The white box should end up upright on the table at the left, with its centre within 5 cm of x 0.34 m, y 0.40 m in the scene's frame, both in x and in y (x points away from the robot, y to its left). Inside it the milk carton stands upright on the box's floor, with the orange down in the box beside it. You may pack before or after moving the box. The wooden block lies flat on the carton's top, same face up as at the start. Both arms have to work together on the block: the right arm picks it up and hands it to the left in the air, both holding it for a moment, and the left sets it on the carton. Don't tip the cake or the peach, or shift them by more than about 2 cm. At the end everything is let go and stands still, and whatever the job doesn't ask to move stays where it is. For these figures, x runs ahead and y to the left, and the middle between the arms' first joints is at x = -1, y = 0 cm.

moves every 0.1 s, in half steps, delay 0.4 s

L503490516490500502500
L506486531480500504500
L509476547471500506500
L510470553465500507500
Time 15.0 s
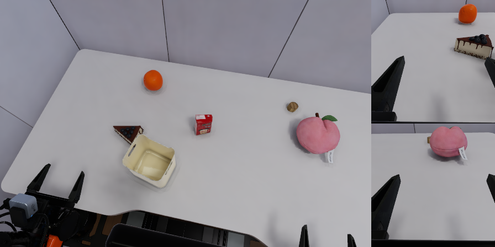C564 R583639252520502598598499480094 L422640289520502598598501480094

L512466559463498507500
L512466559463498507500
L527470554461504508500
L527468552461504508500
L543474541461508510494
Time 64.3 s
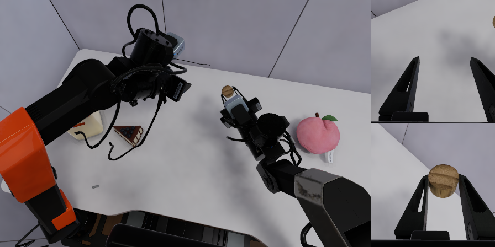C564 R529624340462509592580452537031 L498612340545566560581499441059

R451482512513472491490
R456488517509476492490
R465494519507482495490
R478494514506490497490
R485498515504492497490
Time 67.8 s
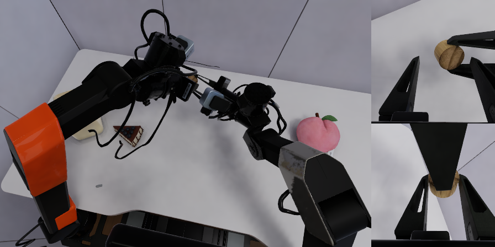C564 R505618344422505562544434560031 L504617343545566560580500441059

L505504503500500500460
L502500502500500498460
L500500502500500500465
L500500502500500500466
L500500502500500500466
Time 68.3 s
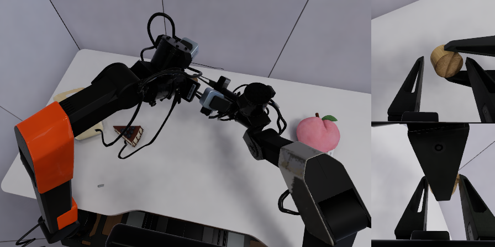C564 R505618344422505562544434560031 L506619345544567560581500441042

L500500502500500500466
hold
hold
hold
hold
R500500500500500500520
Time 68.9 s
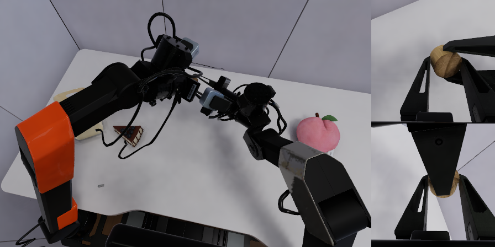C564 R505618344422505563544434560031 L506619345544567560581500441034

R500500500500500500520
R500500500500500500516
hold
hold
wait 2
R516496487 L478496511
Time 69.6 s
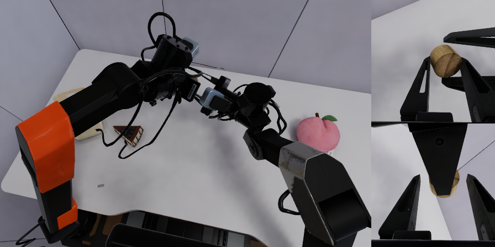C564 R505618344422505563545434560049 L506619345545567560580500441034

R531490473 L455490519
R544482465 L433492521500494498490
R552476463 L427486514499490494490
R552476461 L427492502495486495490
R552476461 L426500496493482493490
R552476461 L429504490491482494490
R553474461 L426506488491480494490
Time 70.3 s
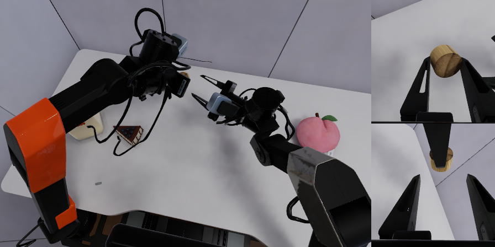C564 R510618339422505562544434561049 L499619348544567560582498442034

R550476462 L428506488493480493490
R548478464 L428506488493480493490
R530484478 L428504486490480492490
R515488491 L428504488490480492490
R504496497 L426504488493480493490
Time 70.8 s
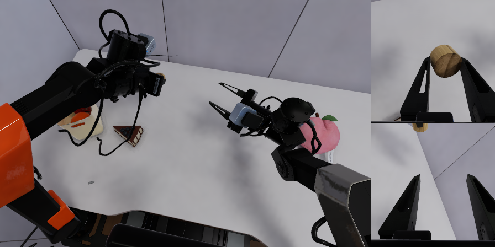C564 R521614330422505562544434561049 L482620347538569562589491455034

L428506486491480494490
L427506484490480492490
L428508486490480492490
L426508486491480494490
L428508486491480494490
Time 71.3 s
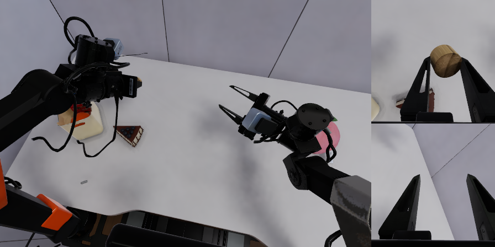C564 R525612327422504562544434560049 L467621344533571562594483470034

L428508486491480494490
L426510486491480494490
L428512488493480493490
L428512488491480494490
L428512488490480492490
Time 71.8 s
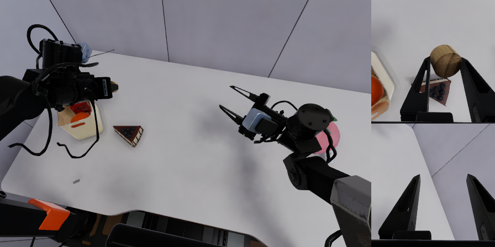C564 R526612327422504562544434560049 L448623341527574562596474489034

L429514490493480493490
L455510490495488497490
L462510491495490497490
L462510493495490497490
L458512492495488497490
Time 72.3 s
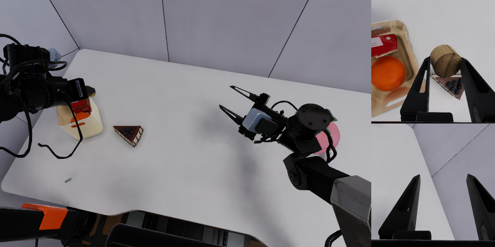C564 R526612327422504562544434560049 L431626339522577560594468506034

L474508493495494497490
L476506494498494498490
L479506496498496498490
L481506496498496498490
L483504495498496498490
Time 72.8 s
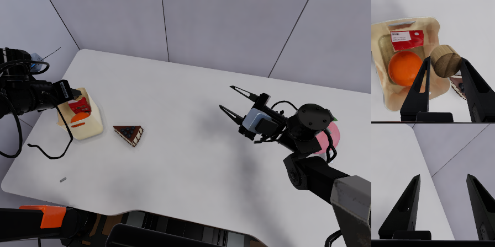C564 R526612327422504562544434560049 L422628338519579559592465516034

L483506495498496498490
L483506495498496498490
L485506495498496498490
L489504496
L495504497
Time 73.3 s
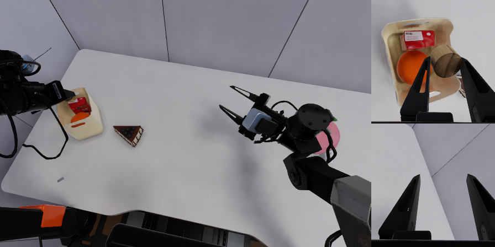C564 R526612327422504562544434560049 L417629338518579559591464520034

L499502496
hold
hold
hold
hold
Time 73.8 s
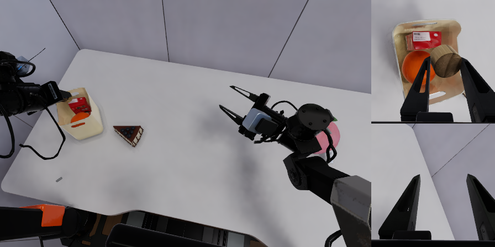C564 R526612327422504562544434560049 L415630337517579559591464522034

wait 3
L498512511485498499490
L498522521471496500490
L498528533465496499490
L500528533465498499490
L500526529471498500490
L498522523478500500490
L497518517482500502490
L496514513486500501490
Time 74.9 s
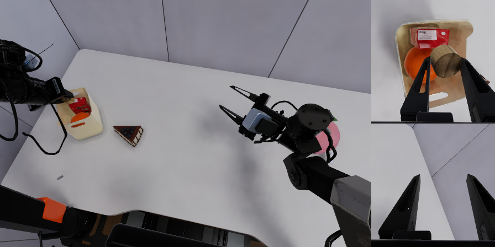C564 R526612327422504562544434560049 L414634340517589542590468530034

L500512510490500500490
L500512508492500500490
L499514506494500501490
L499516506494500501490
L501512504
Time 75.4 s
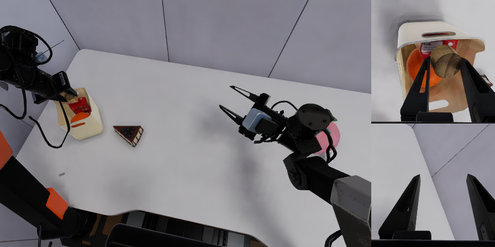C564 R526612327422504562544434560049 L413639343517595526589474536034

L501506504498500500514
L501502504500500500511
L500500502500500500509
hold
hold
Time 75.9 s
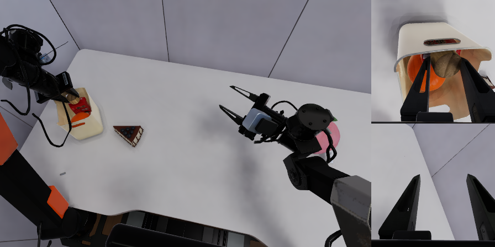C564 R526612327422504562544434560049 L413642344517596521589476537034

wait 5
L504478497500500502500
L503456493503500504500
L504450491513498512508
L506454487520498520508
L510458480525498524513
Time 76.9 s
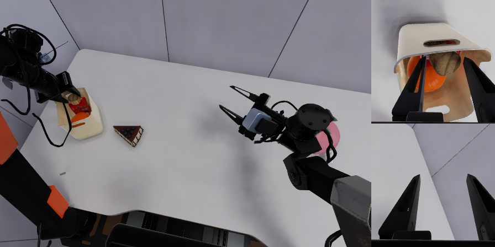C564 R526612327422504562544434560049 L413642344517596521589476538044

L510462478525498524509
L508468478525498524513
L510470478525498524509
L510468478525498524512
L510468478523498522508
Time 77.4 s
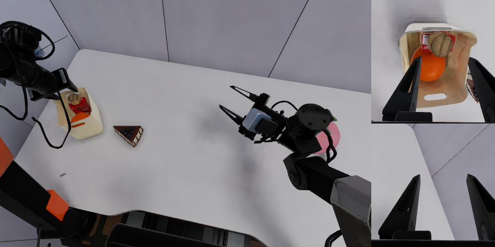C564 R526612327422504562544434560049 L414632342502595533592485537057

L509474482520500518509
L507480486517500515505
L504490491509500506500
L503496495
hold
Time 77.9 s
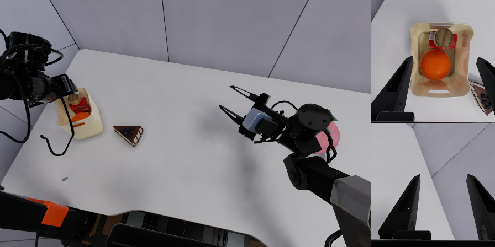C564 R526612327422504562544434560049 L415625337482585550592497538075

hold
hold
hold
hold
hold
hold
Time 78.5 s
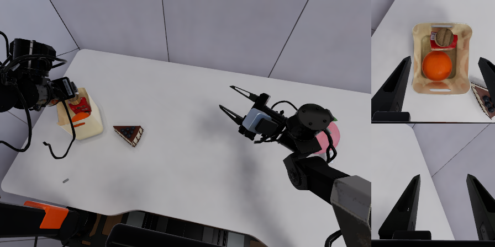C564 R526612327422504562544434560049 L415623336478581554592500538079

hold
hold
hold
hold
hold
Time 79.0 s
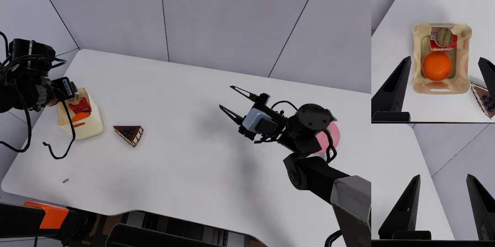C564 R526612327422504562544434560049 L415623335478581555592499538079

hold
